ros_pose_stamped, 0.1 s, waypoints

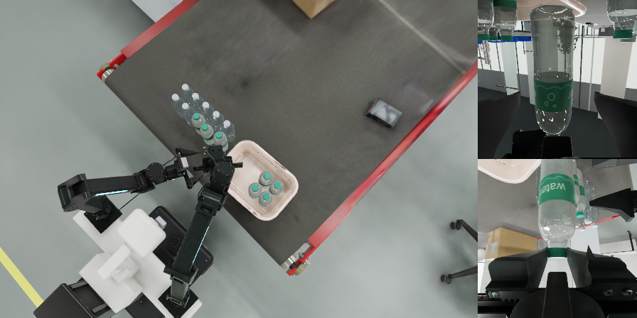R 491 18 370, 52 63 -58, -76 65 2, 28. L 435 56 266, 90 -43 -8, 43 90 1, 83. Camera 345 -237 1488, 16 16 -97, 71 -71 0
right_pose: {position: {x: 0.4907, y: 0.0181, z: 0.3697}, orientation: {x: -0.368, y: 0.808, z: 0.201, w: 0.414}}
right_gripper: {position: 0.0276}
left_pose: {position: {x: 0.4351, y: 0.0560, z: 0.2661}, orientation: {x: 0.166, y: 0.714, z: -0.147, w: 0.664}}
left_gripper: {position: 0.0829}

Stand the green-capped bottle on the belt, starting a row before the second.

right_pose: {position: {x: 0.4710, y: 0.0351, z: 0.3877}, orientation: {x: -0.418, y: 0.768, z: 0.234, w: 0.425}}
right_gripper: {position: 0.0000}
left_pose: {position: {x: 0.4478, y: 0.0489, z: 0.2681}, orientation: {x: 0.152, y: 0.714, z: -0.150, w: 0.667}}
left_gripper: {position: 0.0838}
